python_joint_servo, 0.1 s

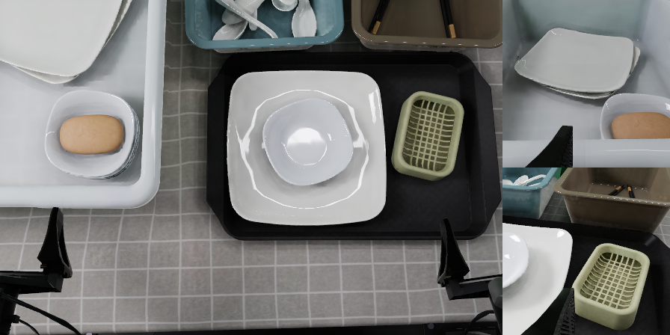R joints 5 0 -1 -1 22 -1, 175 -281 154, 95 9 -30, 11 -99 5, 100. L joints -2 12 -8 -8 17 8, 193 286 190, 96 -5 -29, -5 -100 -1, 100. Camera 133 11 782, 19 0 -98, -3 -100 0
right.servo_j([0.091, 0.005, -0.016, -0.020, 0.379, -0.016])
right.gripper.move(0.100)
left.servo_j([-0.040, 0.208, -0.147, -0.135, 0.301, 0.139])
left.gripper.move(0.100)

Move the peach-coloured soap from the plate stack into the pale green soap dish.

left.servo_j([-0.113, 0.459, -0.323, -0.101, 0.375, 0.238])
